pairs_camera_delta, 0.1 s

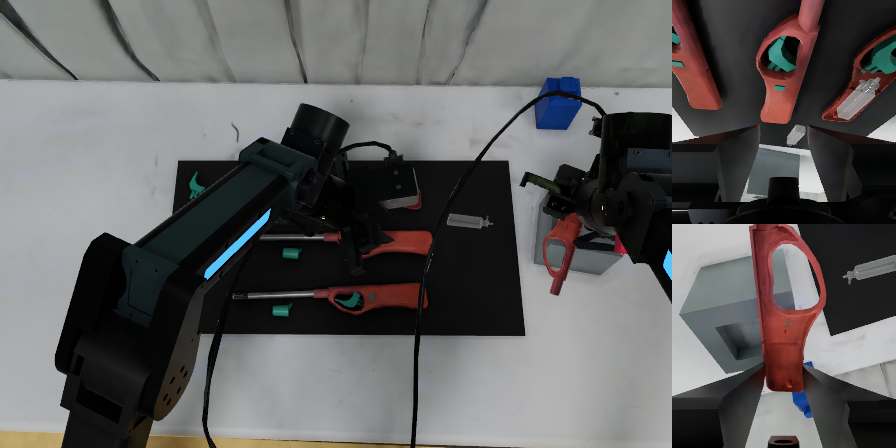R 296 -24 783, 10 -6 99, -93 -37 7, 30. L 62 3 851, 64 27 72, -12 -89 44, 38. Camera 853, -2 -37 -93

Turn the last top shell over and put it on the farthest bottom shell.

R: position x=-68 y=-11 z=-18 rotation rx=+15.6 ry=-11.1 rz=+17.6 grip=-11 | L: position x=-24 y=-17 z=-25 rotation rx=-14.9 ry=-0.2 rz=-18.3 grip=+9
